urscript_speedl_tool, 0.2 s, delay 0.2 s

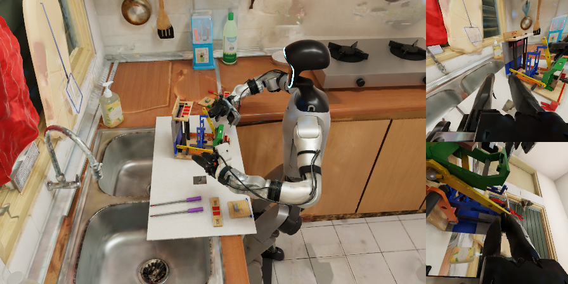R -14 795 1123, -56 -20 -81, 36 -93 -1, 8. L -40 778 865, -67 5 74, 73 18 66, 23. Camera 919, 0 64 77, 100 0 0

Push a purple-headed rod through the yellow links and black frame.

speedl(in_tool([-0.007, -0.009, 0.001, 0.06, -0.01, 0.09]), a=5) # right
rq_move(255) # right
speedl(in_tool([0.000, 0.000, 0.000, 0.00, 0.00, 0.00]), a=5) # left
rq_move(174) # left
